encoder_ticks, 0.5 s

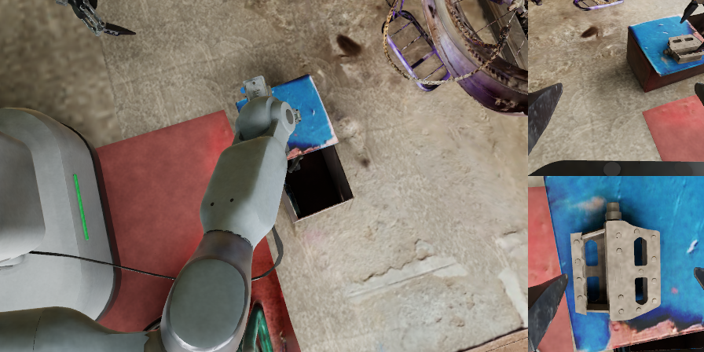R joints 14 79 -85 67 50 -35 -25, 526 79 192, 14 27 -95, 99 -2 14, 100. L joints 120 -73 -72 -136 -25 29 33, 303 330 389, 80 -21 -56, -26 -97 0, 101. Camera 429 -201 1110, 5 17 -98, 96 -27 0
2211,2952,1086,2814,2613,1645,1766,100,3409,1217,1231,504,1767,2379,2423,101

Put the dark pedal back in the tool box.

2204,2969,1045,2797,2647,1676,1793,101,3409,1217,1231,504,1767,2379,2423,101
